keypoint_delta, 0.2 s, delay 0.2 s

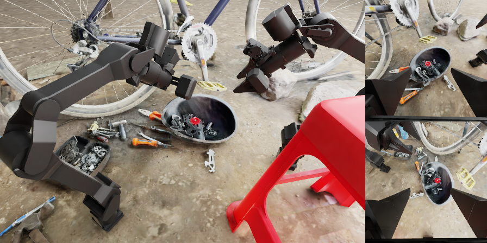R 176 323 566, -65 73 22, 31 -1 95, 86. L -20 341 573, 43 65 63, 83 0 -56, 86. Camera 632, 0 65 76, 100 0 0

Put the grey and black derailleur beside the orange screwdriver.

R530498493503503493506504502 L500500500504500498496500502
